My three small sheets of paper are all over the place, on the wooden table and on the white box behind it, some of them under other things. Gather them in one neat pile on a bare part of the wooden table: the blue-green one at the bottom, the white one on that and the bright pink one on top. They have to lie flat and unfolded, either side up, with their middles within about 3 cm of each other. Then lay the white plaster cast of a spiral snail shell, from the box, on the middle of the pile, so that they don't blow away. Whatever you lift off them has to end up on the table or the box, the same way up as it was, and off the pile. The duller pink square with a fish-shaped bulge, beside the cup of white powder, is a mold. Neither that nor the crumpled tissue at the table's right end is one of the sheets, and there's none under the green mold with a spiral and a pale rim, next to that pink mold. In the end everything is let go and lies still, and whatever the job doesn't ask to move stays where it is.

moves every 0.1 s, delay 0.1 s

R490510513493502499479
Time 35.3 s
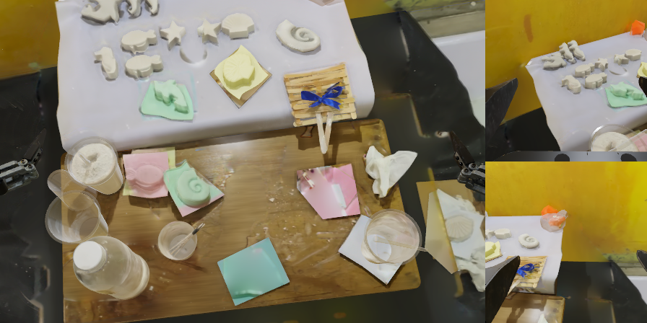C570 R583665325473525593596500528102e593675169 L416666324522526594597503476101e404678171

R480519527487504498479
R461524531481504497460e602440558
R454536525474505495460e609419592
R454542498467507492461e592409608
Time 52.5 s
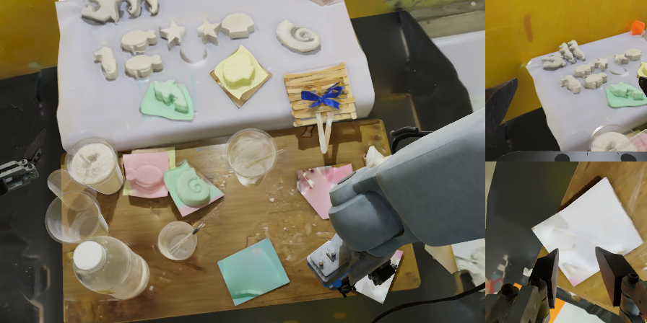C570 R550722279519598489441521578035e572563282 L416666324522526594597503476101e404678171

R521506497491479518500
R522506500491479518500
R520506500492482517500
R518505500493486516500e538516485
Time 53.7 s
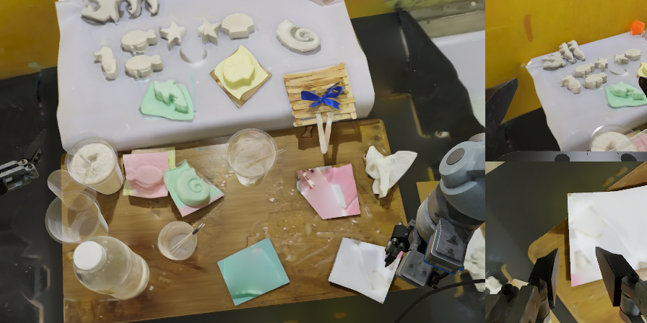C570 R561726278491597475410503544035e597567272 L416666324522526594597503476101e404678171

hold
hold
hold
hold
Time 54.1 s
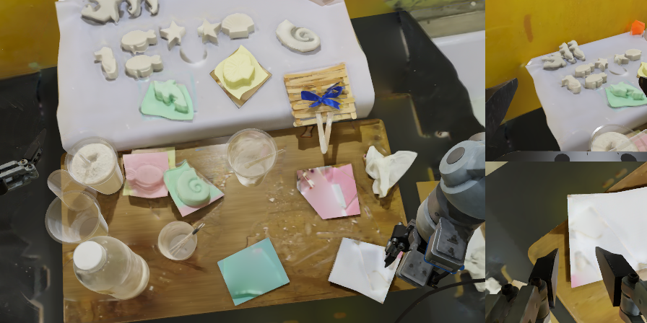C570 R561726278491596475410503544035e596567272 L416666324522526594597503476101e404678171

hold
R500503499
R499506498
R499506498
R498506498
R498507498e507509501
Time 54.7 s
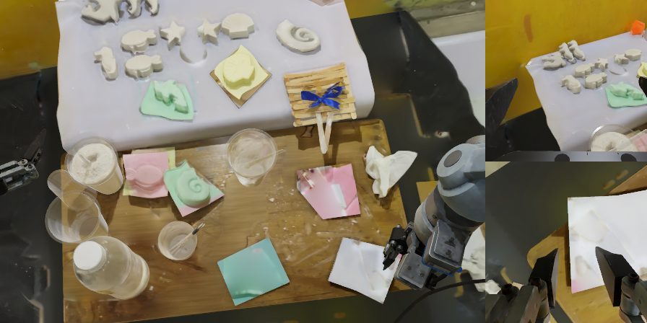C570 R561727277491596474410503544035e597569273 L416666324522526594597503476101e404678171

R498507498e508509500
R499507498
R499507498500501499500
R499507498
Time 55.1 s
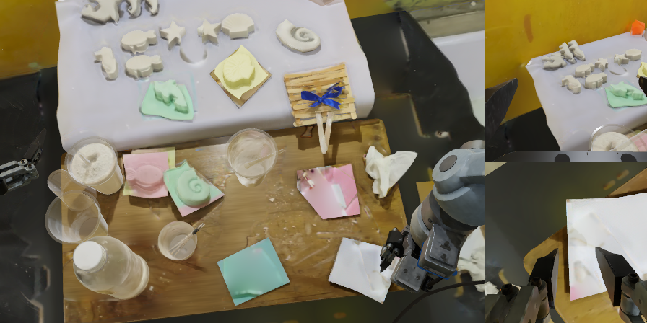C570 R560729277491596474410503543035e598571273 L416666324522526594597503476101e404678171

R499507498
R500508499
R500507500e505508501
R500507501e505508501
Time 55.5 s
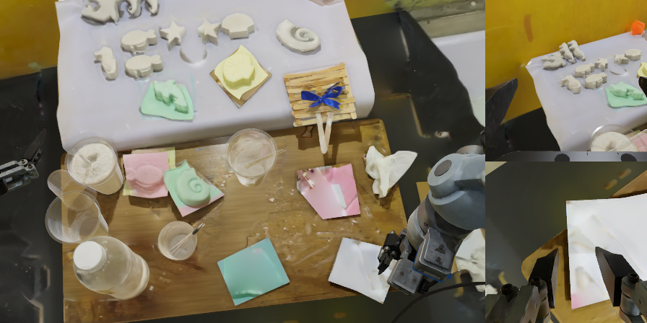C570 R560732276491596474410504544035e598573275 L416666324522526594597503476101e404678171

R500508500
R501507500
R500500500
R500500500
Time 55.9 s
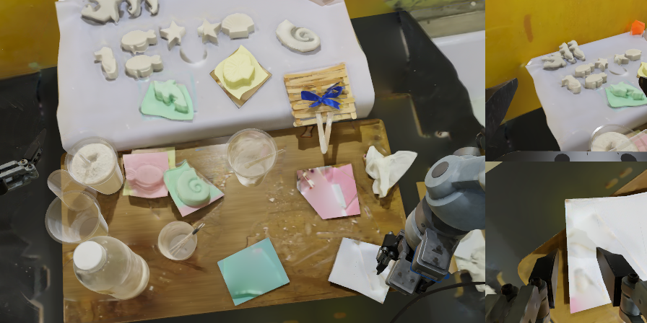C570 R559734276492596474410504544035e599575276 L416666324522526594597503476101e404678171

R500500500
hold
R500499500500500500464
R501499500500500500464
R500488501500500500475
R498476502500500500492
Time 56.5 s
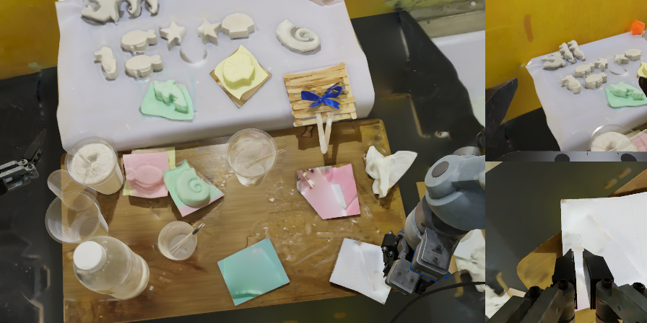C570 R559733276491596474410504544009e599574275 L416666324522526594597503476101e404678171

R495462504500500500492
R495454503500500500492
R496450504e504467462
R497449502e506470459
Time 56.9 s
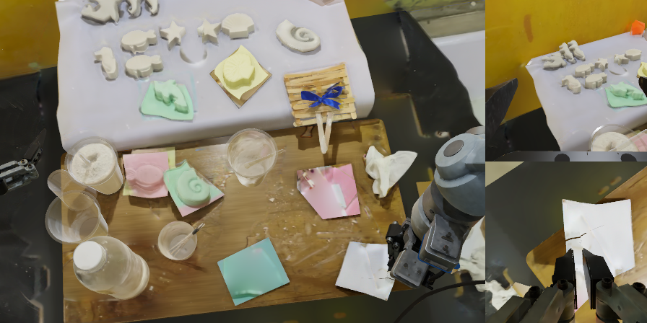C570 R558718277491596473410504544009e599564267 L416666324522526594597503476101e404678171

R497469502
R499490502
hold
hold
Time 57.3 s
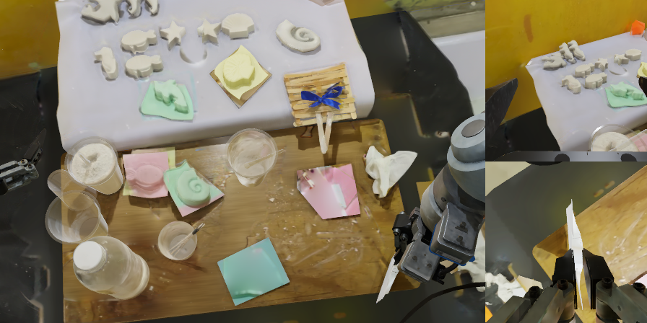C570 R557707278491596474410504544009e600557258 L416666324522526594597503476101e404678171

hold
hold
hold
hold
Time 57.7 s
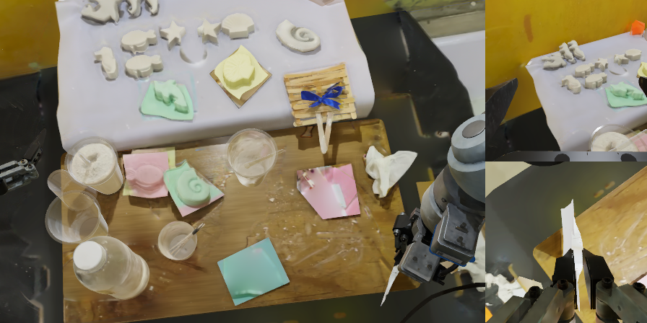C570 R557707277491596474410504544009e600557258 L416666324522526594597503476101e404678171

hold
hold
hold
hold
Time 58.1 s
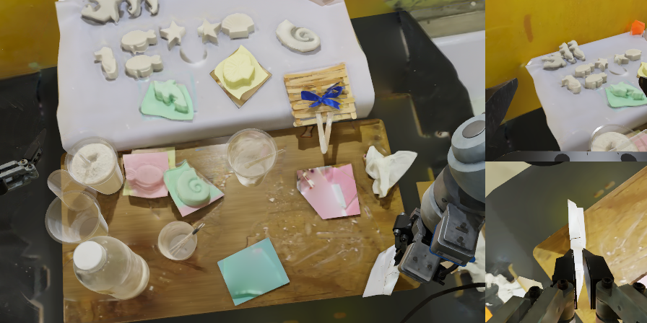C570 R557707277491596474410504544009e600557258 L416666324522526594597503476101e404678171

hold
hold
hold
hold
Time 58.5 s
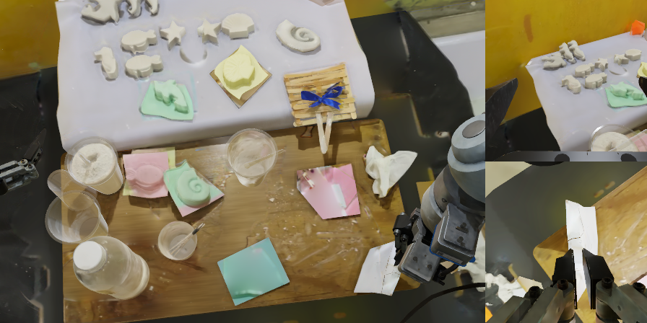C570 R557707277491596474410504544009e600557258 L416666324522526594597503476101e404678171

hold
hold
hold
hold
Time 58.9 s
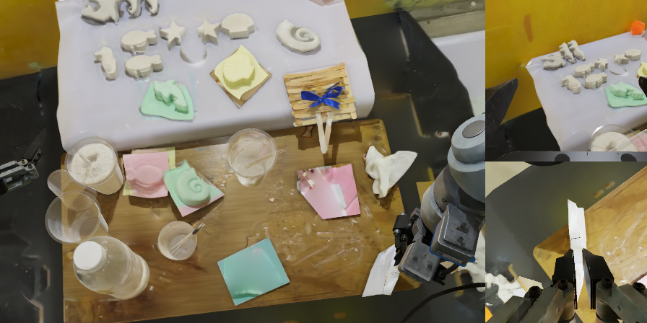C570 R557707277491596474410504544009e600557258 L416666324522526594597503476101e404678171

hold
hold
hold
hold
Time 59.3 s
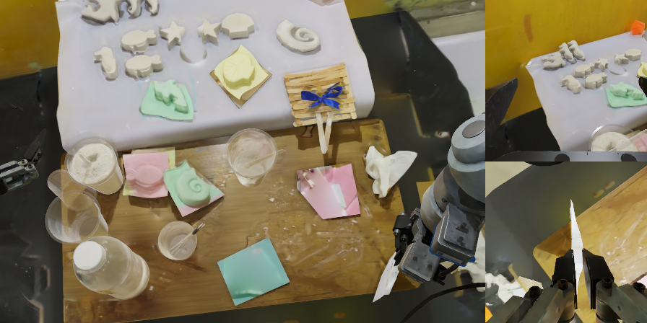C570 R557707277491596474410504544009e600557258 L416666324522526594597503476101e404678171

hold
hold
hold
hold
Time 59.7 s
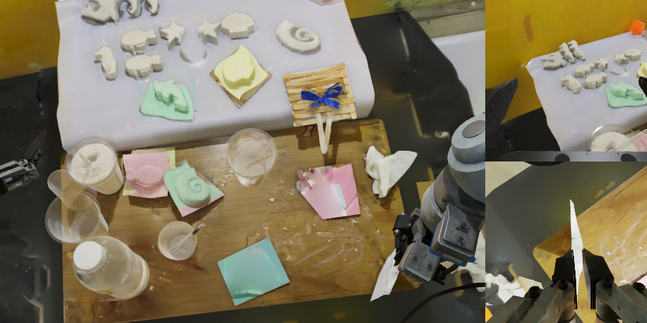C570 R557707277491596474410504544009e600557258 L416666324522526594597503476101e404678171

hold
hold
hold
hold
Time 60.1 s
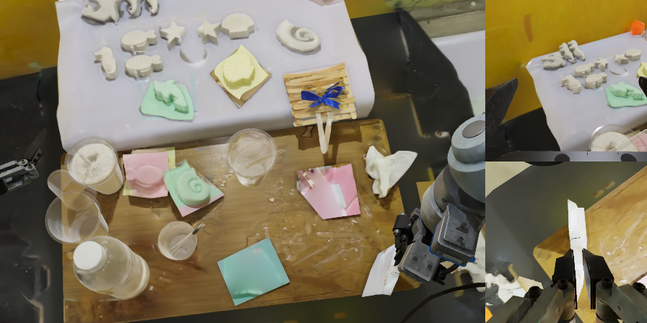C570 R557707277491596474410504544009e600557258 L416666324522526594597503476101e404678171

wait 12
R485489504500505500492
R470478507500511500492
R455478513502514500492
R447485514501517499492
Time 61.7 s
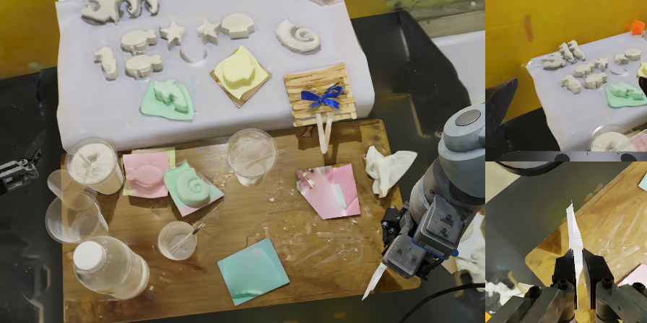C570 R549702279488596475416504555009e596554258 L416666324522526594597503476101e404678171

R442493514500517499492
R441499514500516500492e484508525
R440501514501517500492e488513526
R439500513500517501492
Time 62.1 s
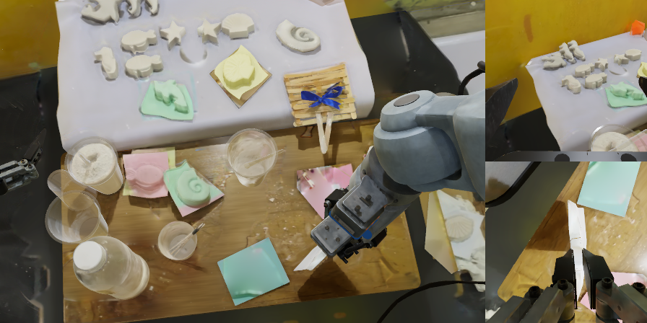C570 R526699285483596480434504575009e586553265 L416666324522526594597503476101e404678171

R439501514501517501492
R439502515501519500492
R453515501500514500492e487525531
R467528490501508500492e495535533
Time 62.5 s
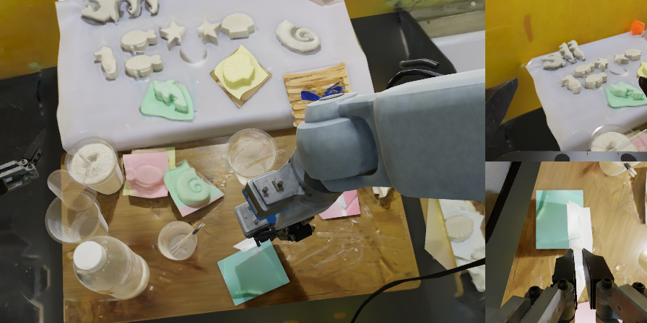C570 R503700290478597486456503590009e577557275 L416666324522526594597503476101e404678171

R490537469499504501492
R507538456
R516543456
R513545462
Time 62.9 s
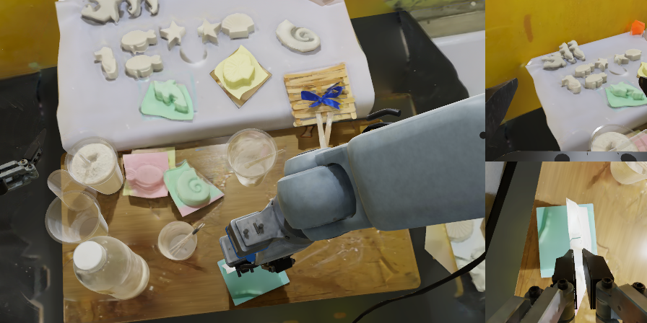C570 R499712282476596489461501592009e576567284 L416666324522526594597503476101e404678171

R509539476e501539521
R505532484e502535516
R501523494
R501518497
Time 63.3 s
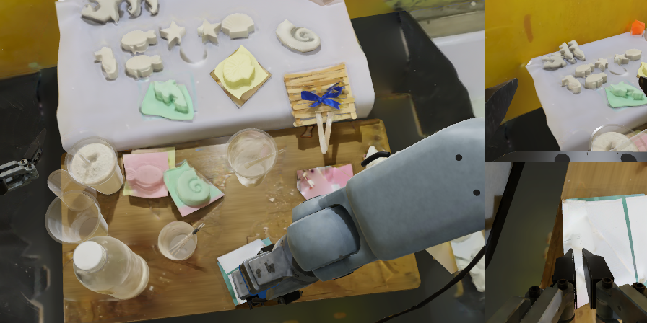C570 R503728272477596487460503592009e576581291 L416666324522526594597503476101e404678171

R500510500
R500504500
hold
hold
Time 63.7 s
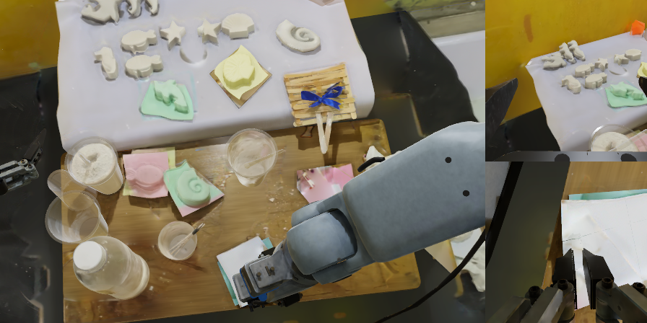C570 R503731271477596487461503592009e576585293 L416666324522526594597503476101e404678171

hold
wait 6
R500500499500500500514
R500500500500500500513
R500500499500500500510
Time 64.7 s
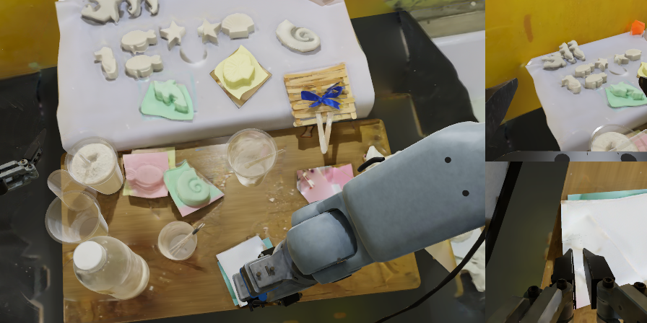C570 R503732271477596487461503592014e576585293 L416666324522526594597503476101e404678171

hold
hold
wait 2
R501482501
R501465502
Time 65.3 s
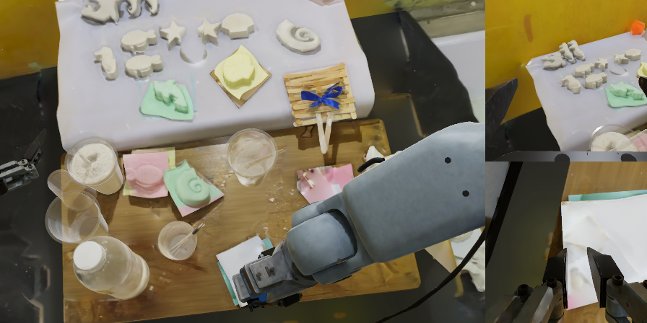C570 R504731271477596487461503592020e577584292 L416666324522526594597503476101e404678171

R516463520501504500505
R533472535500507500505
R545489547501510500508
R547501552502511500506
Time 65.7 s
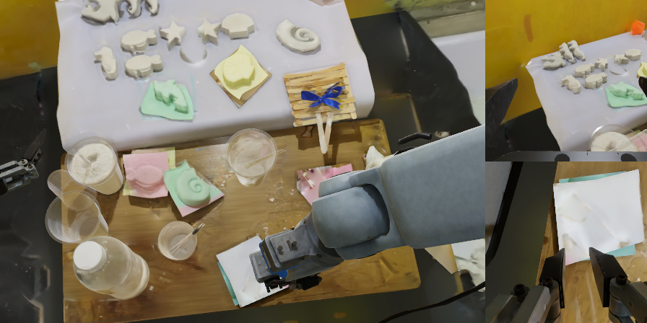C570 R510720276476596486465505593023e585573284 L416666324522526594597503476101e404678171

R548508549500512499508e535509481
R547509550500512499506e533514484
R539512542501510500500
R532513533501507500500
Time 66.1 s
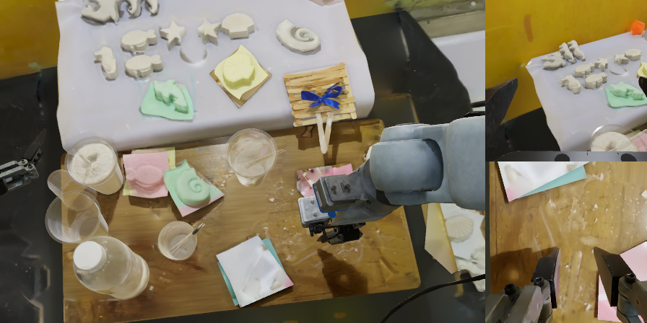C570 R530722298475596491480504598033e599576276 L416666324522526594597503476101e404678171

R523512522500505500500
R518510518500504500500
R509506509
R503502504
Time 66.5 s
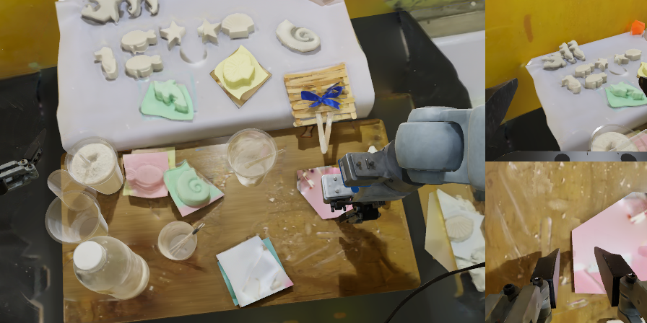C570 R538726306474596493487504599033e602579275 L416666324522526594597503476101e404678171

hold
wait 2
R499502501
R499505501
R499505500
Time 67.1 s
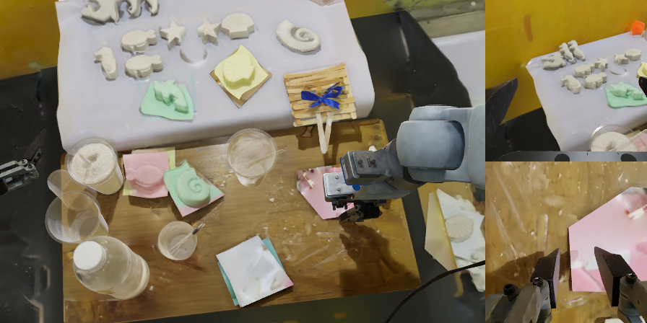C570 R539727307474596493487504599033e602579276 L416666324522526594597503476101e404678171

R499505501501501500500
R499506501
R499505500
R499506500
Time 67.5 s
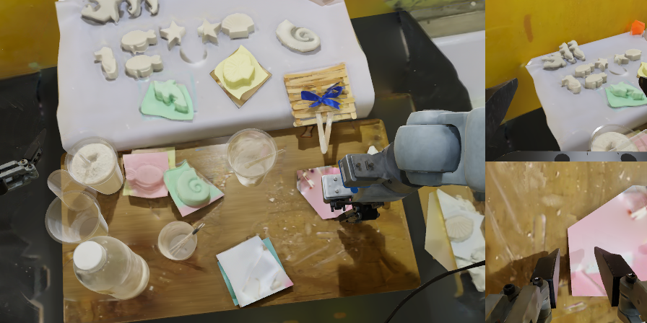C570 R538729307474596494488503599033e602581277 L416666324522526594597503476101e404678171

R500506502
R500505501
R500505501
R499506501
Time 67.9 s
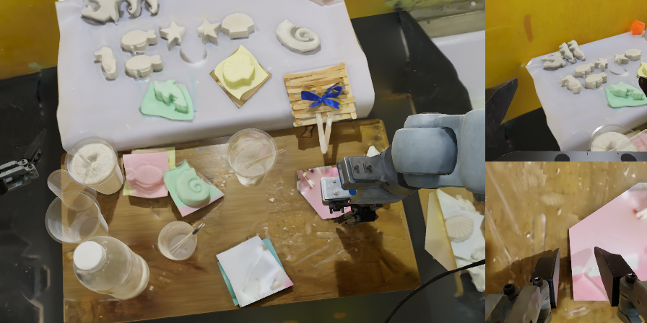C570 R538732307474596494488503599033e601583278 L416666324522526594597503476101e404678171

R500505501
R500505501
R500507502
R499505501e503507501
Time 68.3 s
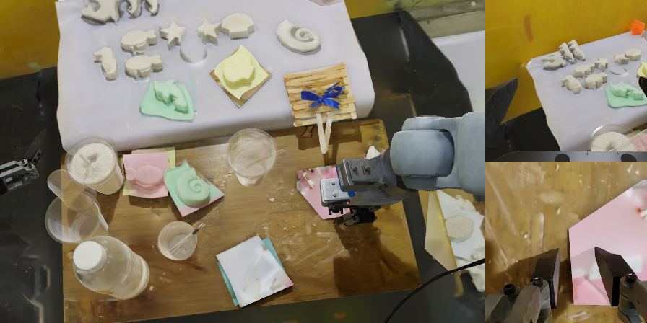C570 R538734307474596494488503599033e601584279 L416666324522526594597503476101e404678171

R500500500
R500500500
R501499500
hold
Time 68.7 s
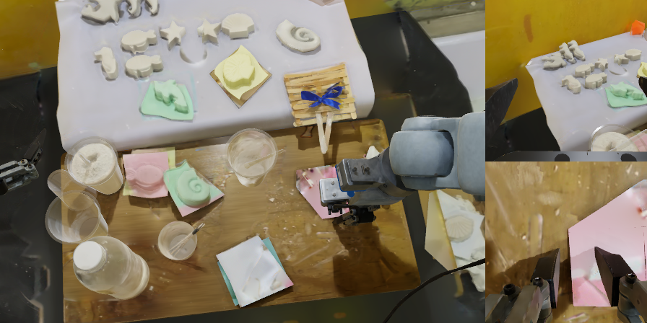C570 R538734307474596494488503599033e602585279 L416666324522526594597503476101e404678171

R500499500500500500467
R500499500500500500466
R501488501500500500477
R501476503500500500492
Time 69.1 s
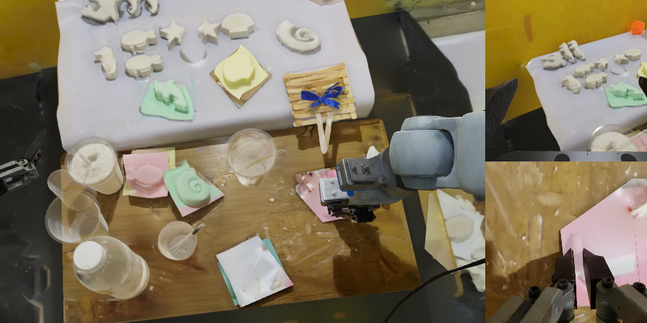C570 R538733307474596494488503599009e602584278 L416666324522526594597503476101e404678171

R500461508501500500492
R499453509501500499492
R499448508
R499446506e514480470
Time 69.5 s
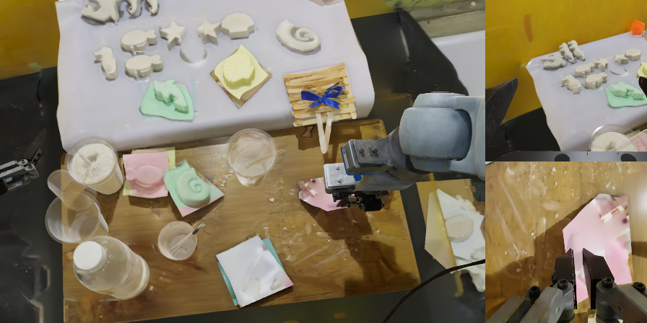C570 R538718309475597493488504599009e604576272 L416666324522526594597503476101e404678171

R500467504e513492479
R498488504
hold
hold
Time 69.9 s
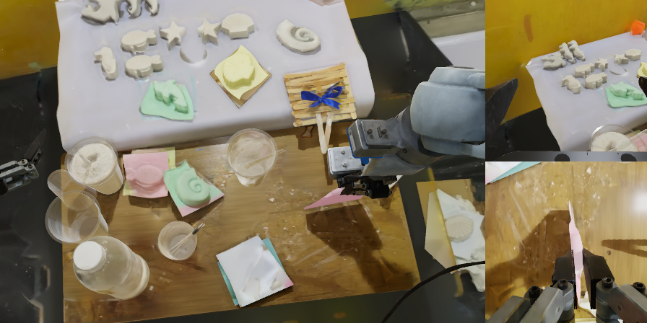C570 R538707310474597494488503599009e607572265 L416666324522526594597503476101e404678171

hold
hold
hold
hold
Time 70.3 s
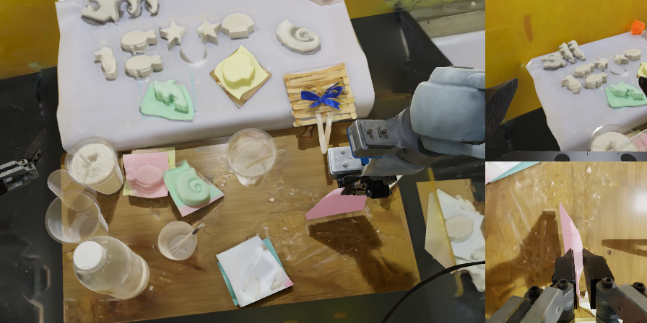C570 R538707310475597494488503599009e607572265 L416666324522526594597503476101e404678171

hold
hold
hold
hold
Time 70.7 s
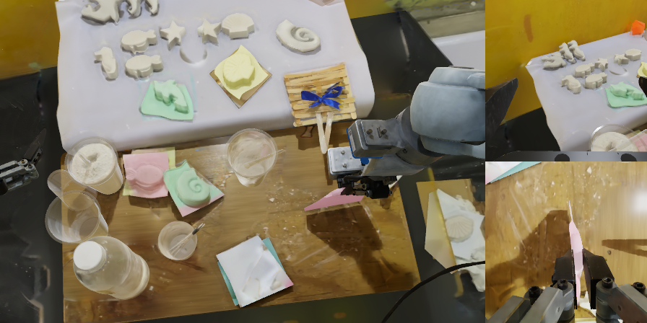C570 R538707310475597494488503599009e607571265 L416666324522526594597503476101e404678171

R488489494500497500492
R475479489500495501492
R458480483500492501492
R451488478500490500492
